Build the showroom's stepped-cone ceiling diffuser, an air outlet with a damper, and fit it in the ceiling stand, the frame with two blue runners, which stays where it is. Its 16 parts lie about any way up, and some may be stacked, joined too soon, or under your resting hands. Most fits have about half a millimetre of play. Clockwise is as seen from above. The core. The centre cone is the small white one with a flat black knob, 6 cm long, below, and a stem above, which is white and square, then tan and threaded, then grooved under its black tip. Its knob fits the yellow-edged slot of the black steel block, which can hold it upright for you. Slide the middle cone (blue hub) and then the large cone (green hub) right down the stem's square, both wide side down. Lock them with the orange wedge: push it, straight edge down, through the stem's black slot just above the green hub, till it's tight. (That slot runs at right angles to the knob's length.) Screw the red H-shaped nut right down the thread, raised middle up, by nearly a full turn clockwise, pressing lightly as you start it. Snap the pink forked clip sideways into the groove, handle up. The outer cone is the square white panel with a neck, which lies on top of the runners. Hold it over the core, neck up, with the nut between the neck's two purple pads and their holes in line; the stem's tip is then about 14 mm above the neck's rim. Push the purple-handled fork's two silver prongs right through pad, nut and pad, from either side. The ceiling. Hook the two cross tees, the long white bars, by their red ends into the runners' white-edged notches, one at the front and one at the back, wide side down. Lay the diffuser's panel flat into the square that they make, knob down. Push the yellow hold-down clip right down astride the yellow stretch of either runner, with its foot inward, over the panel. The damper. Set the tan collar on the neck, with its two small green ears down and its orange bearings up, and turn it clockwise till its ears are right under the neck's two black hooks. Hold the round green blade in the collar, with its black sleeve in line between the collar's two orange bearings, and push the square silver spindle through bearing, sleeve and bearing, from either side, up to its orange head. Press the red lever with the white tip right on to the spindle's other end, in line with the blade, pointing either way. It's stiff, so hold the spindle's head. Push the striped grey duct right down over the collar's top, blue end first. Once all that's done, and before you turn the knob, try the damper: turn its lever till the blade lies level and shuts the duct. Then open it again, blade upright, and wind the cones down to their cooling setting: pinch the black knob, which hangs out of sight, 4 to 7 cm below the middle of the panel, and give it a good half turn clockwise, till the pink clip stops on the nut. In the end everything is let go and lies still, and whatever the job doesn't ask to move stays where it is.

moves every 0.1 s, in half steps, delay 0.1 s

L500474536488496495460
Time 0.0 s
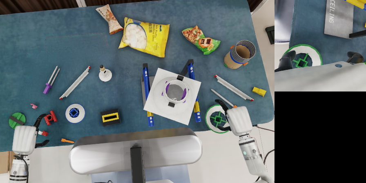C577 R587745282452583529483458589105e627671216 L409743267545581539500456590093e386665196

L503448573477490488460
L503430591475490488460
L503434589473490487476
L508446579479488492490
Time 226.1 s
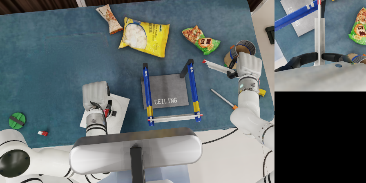C577 R587713320469594511534501594005e589615241 L474710294537592507482499598015e436623244

R454488501500490502500 L452498521
R441490502500486500500 L442498522500498498500
R429490503500484500500 L425500525
R454494501500490502500 L452498517
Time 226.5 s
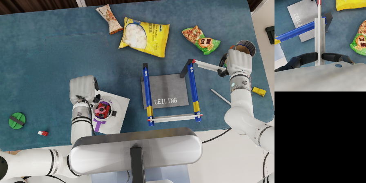C577 R576710321467594508526501597005e587613241 L463710298538592508481499598015e425622239

R454498501500488502500 L449498511500496500500
R440500502500486500500 L439498508
R425502503498482500500 L421500508e444496454
R452502501498488500500 L447500505500498498500e461500466
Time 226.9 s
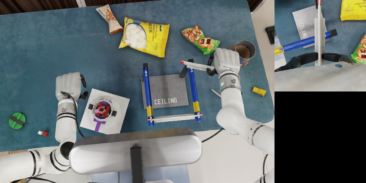C577 R565710321467594505517501599005e584613242 L451710300538592508480500598015e417621232

R453500503500488500500 L448498499
R441500504500486500500 L440498494
R427500505500484500500 L423500490500496500500
R452500501500488502500 L448498493
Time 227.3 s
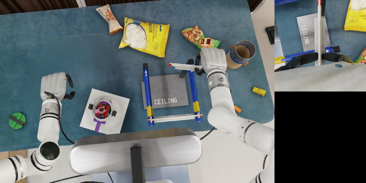C577 R554710322467594502508501600005e581614244 L439710299539592509478500598015e409620224

R454508501500488502500 L449500487
R445514505500486500500 L440502480502498498500
R433516503498484500500 L424504474
R453508503500490500500 L450504481
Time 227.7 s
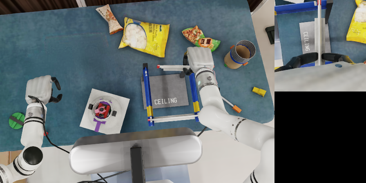C577 R543712322466594498499502600005e577616248 L428711296540591510477499597015e405619215

R462526500500492500500 L454514477498498502500
R462544502500490500500 L453526471500496500500
R456554500500488500500 L441534464
R474534501500492500500 L462524474
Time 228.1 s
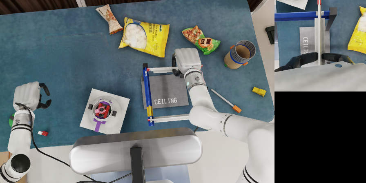C577 R535719323466594496492501600005e574620253 L418714291540591512475499597015e401621210

R490514501 L476538480498498498500
R500502504 L480554480
L476566476
L484546482
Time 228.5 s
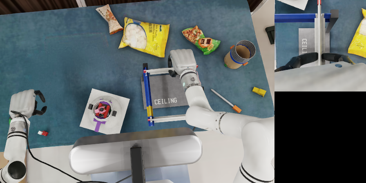C577 R534721323466594495491501600005e573622256 L413724286540591512474499597015e396627208

L489538493
L488536501
L488538501
L492530499
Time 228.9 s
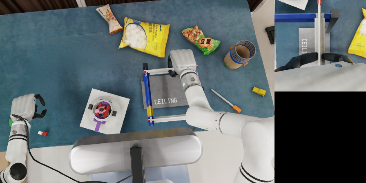C577 R534721323466594495490502600005e573622256 L410732286540591511474499597015e392635209

L494524499500498500500
L494520499
L494518499
L494516499
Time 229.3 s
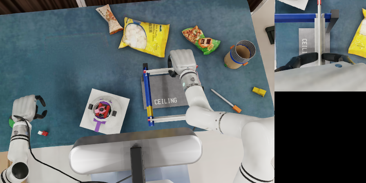C577 R534721323466594495490502600005e573622256 L409735286540591512473499596015e391639210

L496514502
L496514502
L496512500
L498506498
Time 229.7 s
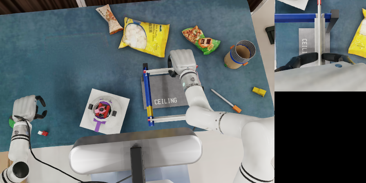C577 R534721323466594495490502600005e573622256 L408737286540591512473499596015e390641210

hold
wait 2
R498506500
R498510500498502500500
R500508500
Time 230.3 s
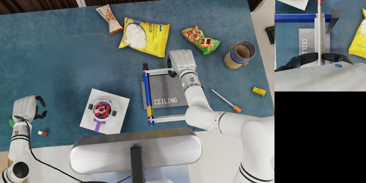C577 R533722323466594495491502600005e572623256 L408737286540591512473499596015e390641210

R500508500
R500512500
R502508500
R502508500
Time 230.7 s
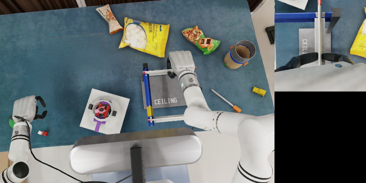C577 R533724322466594494491503600005e571625257 L408737286540591512473499596015e390641210

R500510500
R500512500
R502510502
R502512502
